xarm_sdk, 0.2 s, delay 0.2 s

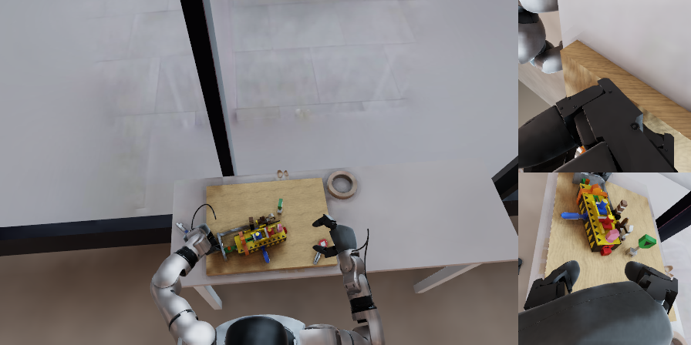R 309 -182 149, 30 74 -60, 90 -2 43, 54, tips -14 43 129, -15 106 126, -47 34 57. L 311 141 44, -33 -63 -70, 80 21 -56, 15, tips 23 66 119, 27 89 124, 51 33 44. Camera -41 -21 1173, 49 0 -87, -3 -100 -2
right.set_servo_cartesian([308.8, -182.1, 148.7, 144.1, -42.6, 115.1])
right.set_gripper_position(488)
right.move_thumb(-13.8, 42.7, 128.8)
right.move_index(-15.3, 106.5, 126.1)
right.move_middle(-47.3, 34.5, 56.9)
left.set_servo_cartesian([310.7, 140.5, 43.9, -141.2, 26.0, 124.1])
left.set_gripper_position(135)
left.move_thumb(22.7, 66.3, 118.7)
left.move_index(27.1, 89.0, 123.8)
left.move_middle(51.0, 33.2, 44.5)

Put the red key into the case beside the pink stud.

right.set_servo_cartesian([308.8, -182.0, 148.6, 144.1, -42.5, 115.1])
right.set_gripper_position(541)
right.move_thumb(-13.8, 42.9, 128.8)
right.move_index(-15.2, 105.8, 126.0)
left.set_servo_cartesian([311.5, 137.6, 43.9, -141.1, 26.0, 124.0])
left.set_gripper_position(0)
left.move_thumb(22.8, 66.5, 118.6)
left.move_index(27.2, 89.4, 123.9)
